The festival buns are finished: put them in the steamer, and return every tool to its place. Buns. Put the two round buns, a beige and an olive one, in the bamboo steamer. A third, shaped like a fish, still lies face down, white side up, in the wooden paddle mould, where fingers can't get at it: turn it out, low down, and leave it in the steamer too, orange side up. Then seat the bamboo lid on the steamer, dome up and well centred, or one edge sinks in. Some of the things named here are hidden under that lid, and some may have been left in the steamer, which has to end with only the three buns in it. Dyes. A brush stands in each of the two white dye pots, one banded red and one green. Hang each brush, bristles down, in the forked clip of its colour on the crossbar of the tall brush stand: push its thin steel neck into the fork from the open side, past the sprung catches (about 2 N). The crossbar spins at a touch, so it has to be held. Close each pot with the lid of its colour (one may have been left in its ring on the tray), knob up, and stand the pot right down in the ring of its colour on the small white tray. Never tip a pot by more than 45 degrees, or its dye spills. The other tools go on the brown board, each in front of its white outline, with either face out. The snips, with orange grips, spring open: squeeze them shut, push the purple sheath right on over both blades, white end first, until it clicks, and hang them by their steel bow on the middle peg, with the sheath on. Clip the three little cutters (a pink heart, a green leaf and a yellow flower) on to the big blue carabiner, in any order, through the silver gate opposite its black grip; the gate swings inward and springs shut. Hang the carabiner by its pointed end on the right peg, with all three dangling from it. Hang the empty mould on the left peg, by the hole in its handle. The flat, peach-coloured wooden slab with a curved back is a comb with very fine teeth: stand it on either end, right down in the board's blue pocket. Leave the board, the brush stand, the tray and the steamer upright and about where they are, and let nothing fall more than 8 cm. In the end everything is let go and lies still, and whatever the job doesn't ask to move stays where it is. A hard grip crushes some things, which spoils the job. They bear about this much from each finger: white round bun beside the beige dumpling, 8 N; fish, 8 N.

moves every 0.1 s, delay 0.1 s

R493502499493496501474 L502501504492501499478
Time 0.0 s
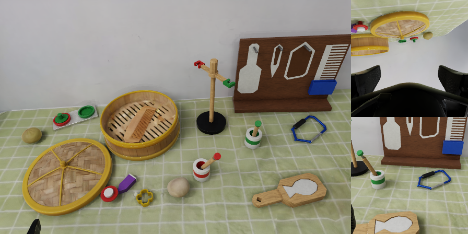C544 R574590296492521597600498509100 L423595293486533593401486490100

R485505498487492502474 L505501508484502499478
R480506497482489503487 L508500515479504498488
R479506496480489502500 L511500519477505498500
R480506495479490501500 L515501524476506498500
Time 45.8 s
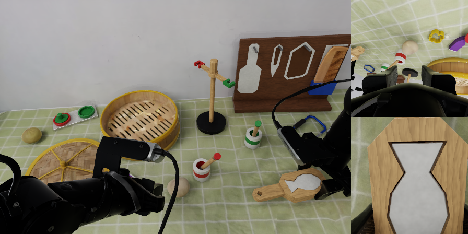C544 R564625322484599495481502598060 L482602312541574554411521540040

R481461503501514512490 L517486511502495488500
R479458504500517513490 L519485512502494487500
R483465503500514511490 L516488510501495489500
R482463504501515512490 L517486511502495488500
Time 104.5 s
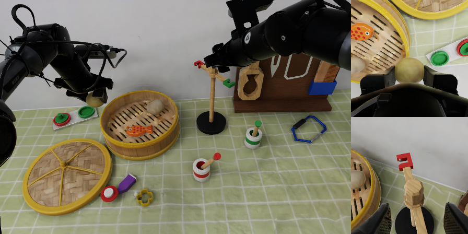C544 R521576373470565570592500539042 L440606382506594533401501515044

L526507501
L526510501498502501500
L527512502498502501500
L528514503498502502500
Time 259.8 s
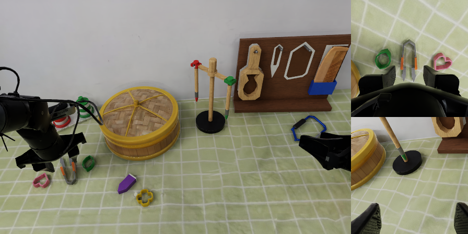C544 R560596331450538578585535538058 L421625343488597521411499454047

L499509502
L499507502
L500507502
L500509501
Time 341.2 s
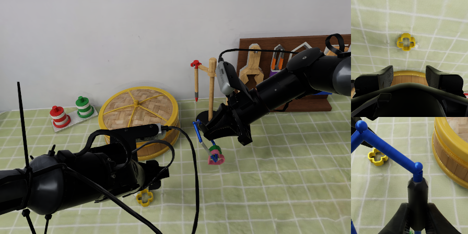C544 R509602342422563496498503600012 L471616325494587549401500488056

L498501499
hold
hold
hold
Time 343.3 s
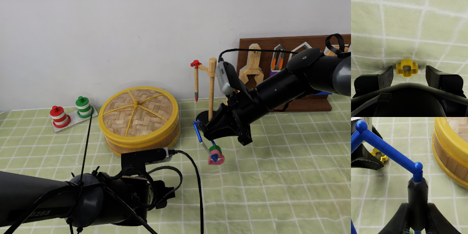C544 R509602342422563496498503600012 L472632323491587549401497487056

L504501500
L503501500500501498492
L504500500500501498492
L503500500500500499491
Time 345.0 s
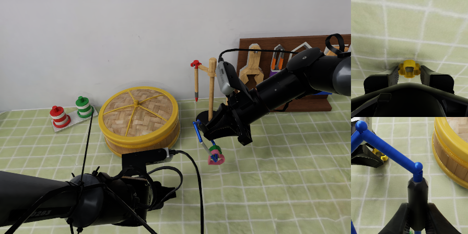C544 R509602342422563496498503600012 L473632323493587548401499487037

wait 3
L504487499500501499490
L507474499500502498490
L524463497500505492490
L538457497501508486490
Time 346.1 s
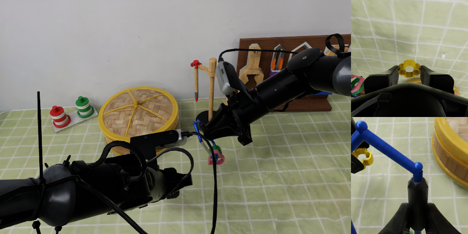C544 R509602342422563496498503600012 L487616321514586548401517499037

L559453494505515480490
L557453494505514481490
L541465499504510486490
L526476503503506491490
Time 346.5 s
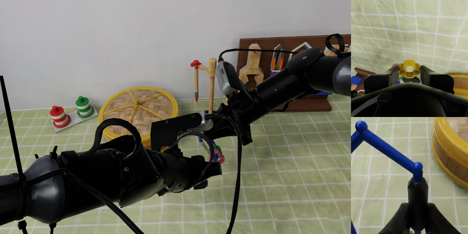C544 R509602342422563496498503600012 L503604319537580547407534513037

L515484507503504495490
L511487509503502496490
L510489510502502496490
L509492509501501496490
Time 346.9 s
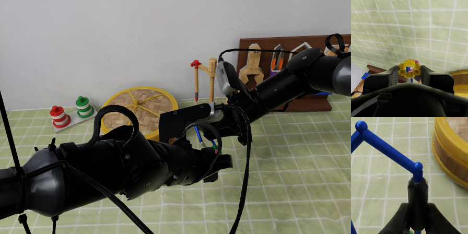C544 R509602342422563496498503600012 L508600320542578547409538518037

L508493506501501497490
L507494504
L506494504
L506494503
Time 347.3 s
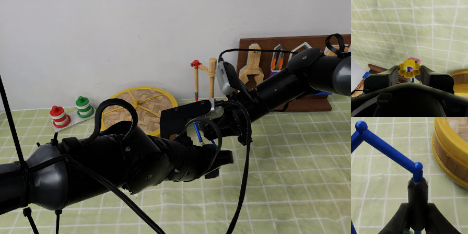C544 R509602342422563496498503600012 L508600321543578546410539518037

L506494503
L505495503
L503497502
L501499500
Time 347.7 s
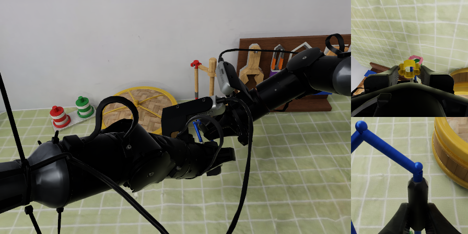C544 R509602342422563496498503600012 L510599322544576547411540519037

L500499500
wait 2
L500501504
L499501507
L499502511
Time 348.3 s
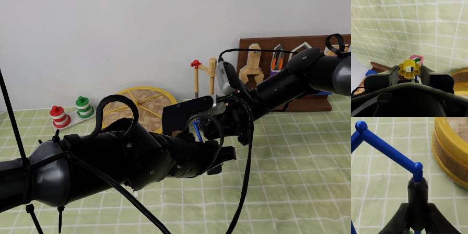C544 R509602342422563496498503600012 L510599323545576547411541519037

L500501512
L501502512
L501502512
L501503510
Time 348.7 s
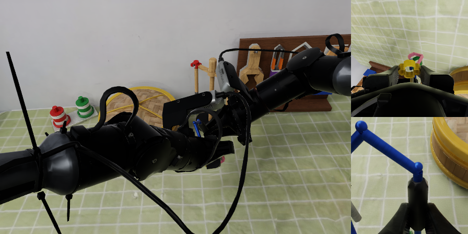C544 R509602342422563497498503600012 L510600326545576547411541519037

L502503508
L502504506
L503504504
L503504504
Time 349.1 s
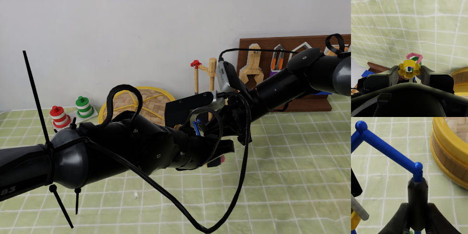C544 R509602342422563497498503600012 L510601328544577546410540519037

L504505503
L504505502
L504505501
L503506501
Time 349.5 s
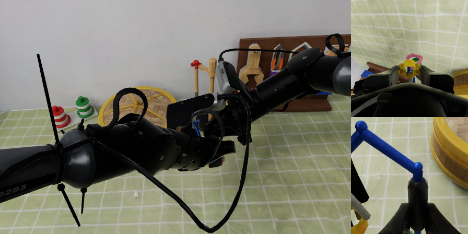C544 R509602342422563496498503600012 L511603329545577546411541518037

L504507500
L503507499
L502505498
L500504497
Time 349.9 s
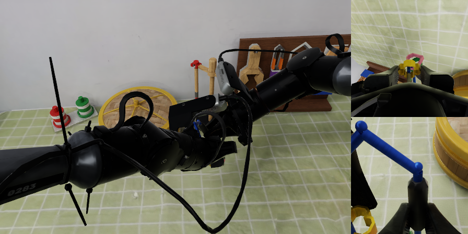C544 R509602341422563495497504600012 L512604330545576547411541518037

L500503497
L500503497
L500503497
L500503497
L499503498
L499502499
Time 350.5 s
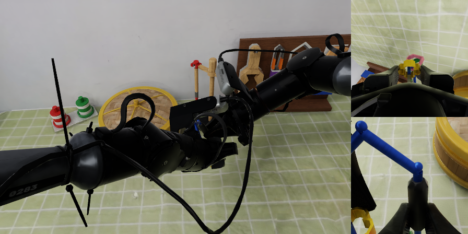C544 R509602341422563495497504600012 L512605329545576547411541519037

hold
hold
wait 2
L500500500500500500514
L500500500500500500513
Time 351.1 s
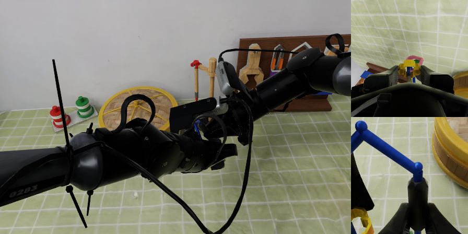C544 R509602342422563496498503600012 L512605329545576547411541519037

L500500500500500500509
hold
hold
hold
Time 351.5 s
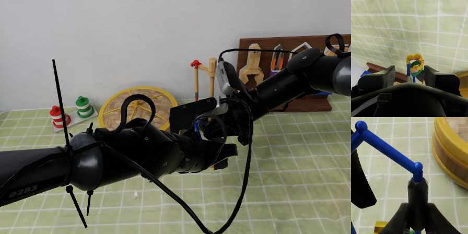C544 R509602342422563496498503600012 L512605329545576547411541519048

L497494487
L493489473
R506500503500505497490 L481485469501501502511
R512500507500510494490 L470484473503502505511
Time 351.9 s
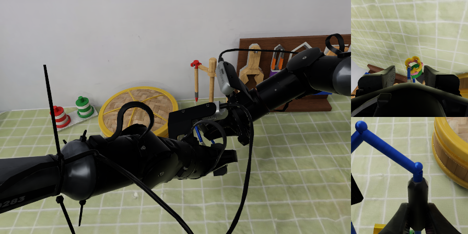C544 R509602342422563496498503600012 L511604324545576547411541519051

R516499509500513493490 L465487479503503507506
R518499510500515493490 L460492486503504509500
R519499510500515493490 L456495492504504510500
R520499511500515493490 L452496496504504511500
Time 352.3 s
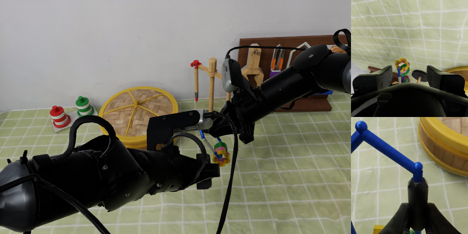C544 R512602343426568504508503600012 L503600318543577548410535524059

R516499509500511495490 L464497497502503508500
R517499509501512496490 L464497496502502507500
R519499510501513495490 L461497496502502507500
R522499512501516495490 L454497496503502508500
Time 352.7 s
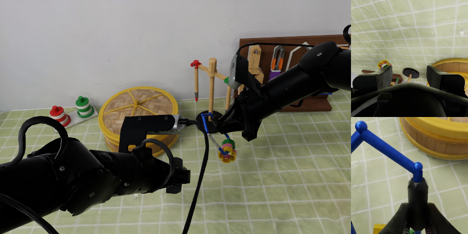C544 R517601346432572514523502597012 L488599317537579550408525529059

R518498511501512496490 L465498496502502507500
R519498510502513496490 L465498495502501506500
R520498510502514496490 L462497495502500506500
R522498512502516496490 L455497495502500507500
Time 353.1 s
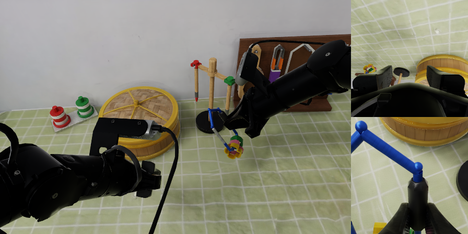C544 R523601348438575524536499593012 L476599317532579552407517532059

R518498511502512497490 L466498495501500506500
R519498511503513497490 L466498495501500506500
R521498512503514497490 L463498495502499506500
R524497513503516497490 L456498494502498507500
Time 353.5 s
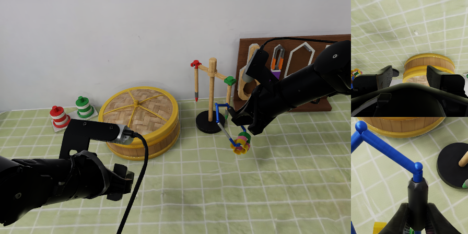C544 R528601351445577533548496588012 L464598316526580555406509532059

R519497511503512498490 L470498494501499505500
R524497513504515498490 L473498494501498504500
R530496516505520498490 L471498495501498504500
R537495520507524498490 L478499496500498503500
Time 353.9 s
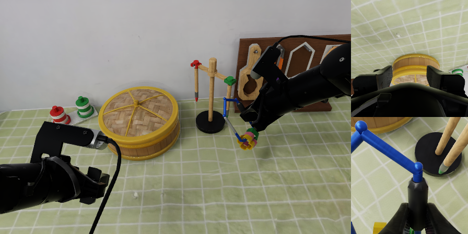C544 R534600354453577543560493580012 L453597316520579558405502530059

R540493522509526499490 L489499496
R541493522510525500490 L498499496
R541492523511525501490 L500499496
R542491523512524502490 L500499496
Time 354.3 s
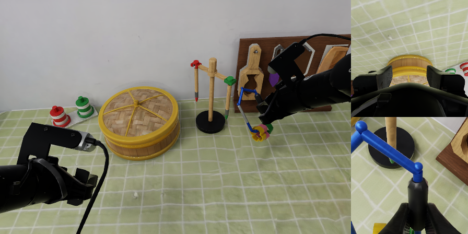C544 R545600359467574559579487560012 L448597316517579558404499530059

R543491523512524503490 L500499497
R544490523513523504490 L500500497
R544489524515523505490
R544489524516521506490
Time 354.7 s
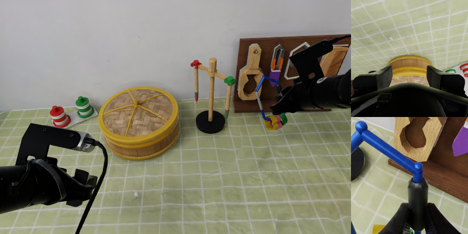C544 R557598366482566573592485536012 L449597315518580558404500529059

R545490524516520508490
R546492524516519510490
R543494523516516510490
R530495517513511507490
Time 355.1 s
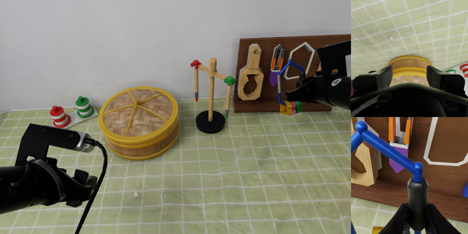C544 R572596373496552585599489512012 L449597315518580558404500529059

R525496516511508506490
R521497516510506505490
R521497516510506505490
R518495515509505505490
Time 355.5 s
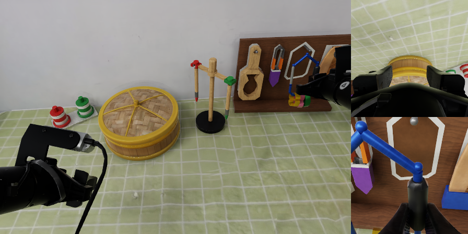C544 R580596377501543590600496500012 L448597315518580558404500529059

R513494512507503503490
R508493513505502501490
R504494514504501500490
R503495514504500499490
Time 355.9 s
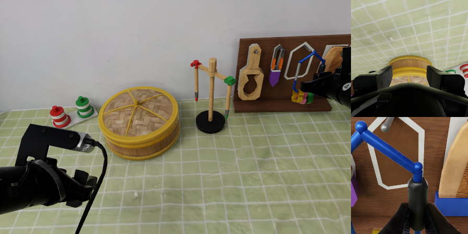C544 R583596380503539592600500496013 L448597315518580558404500529059

R503496514503500499490
R503496514503500499490
R504496514503500500490
R504497510
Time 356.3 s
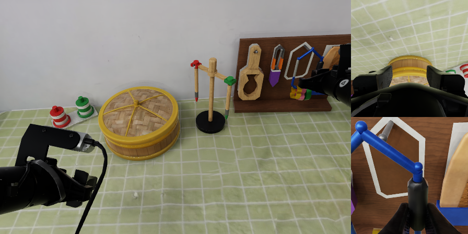C544 R583596383503538593600500496013 L448597315518580558404500529059

R503498507
R503497505
R503497505
R503496504
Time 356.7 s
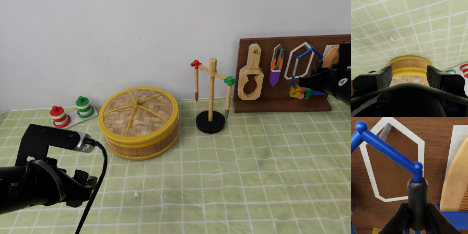C544 R584596385503538593600500496013 L448597315518580558404500529059

R503497504
R502497503
R501498502
R500498502
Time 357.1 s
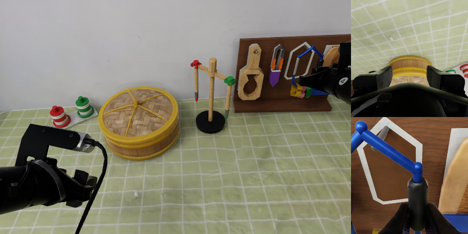C544 R584596385503537593600500496013 L448597315518580558404500529059

R500498501
R500498501
hold
hold
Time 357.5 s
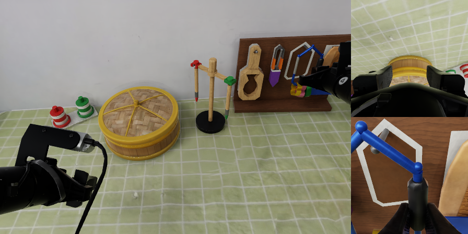C544 R584595386503536593600500496013 L448597315518580558404500529059

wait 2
R500500502
R501500503
R501500505
R502501505
R501502504
R501503503
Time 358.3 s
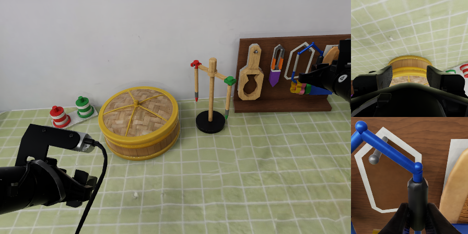C544 R585594387503535594600500496013 L448597315518580558404500529059

R500504503
R500504503
R500505503
R500505502
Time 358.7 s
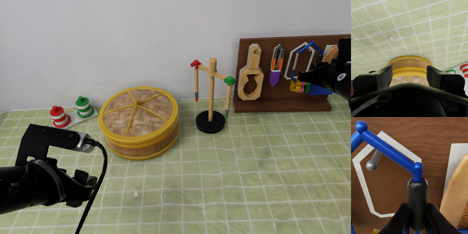C544 R585594389503535594600500496013 L448597315518580558404500529059

R500505504
R500505505
R501505506
R501506506
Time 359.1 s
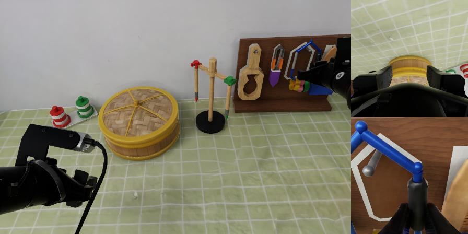C544 R585595390503535594600500496013 L448597315518580558404500529059

R501506506
R501506507
R500508505
R500510503
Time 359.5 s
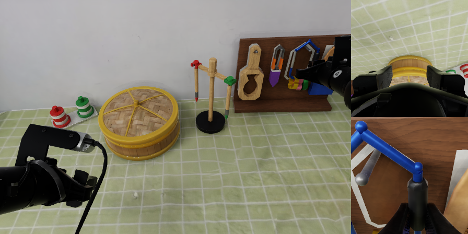C544 R585595393503535594600500496013 L448597315518580558404500529059

R500510501
R500506500
R500502500
hold
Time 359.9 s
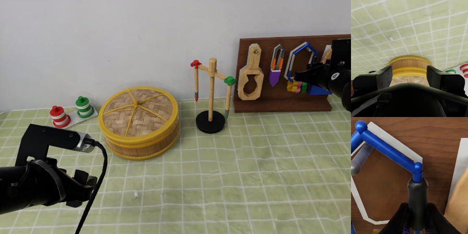C544 R585598394503536593600500496013 L448597315518580558404500529059

hold
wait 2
R500501500500500500519
R500501500500500500519
R500501500500500500514
